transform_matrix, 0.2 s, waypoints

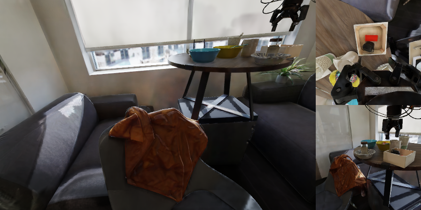R 529 -450 134, 3 -1 -100, -95 30 -4, 85. Camera 178 519 151, 78 -41 -47, -50 -86 -6
matrix: -0.295 -0.955 0.035 0.529 -0.955 0.295 -0.006 -0.450 -0.005 -0.035 -0.999 0.134; gripper: 0.085

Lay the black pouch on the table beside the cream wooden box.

matrix: -0.254 -0.967 0.004 0.534 -0.967 0.254 0.006 -0.462 -0.007 -0.003 -1.000 0.120
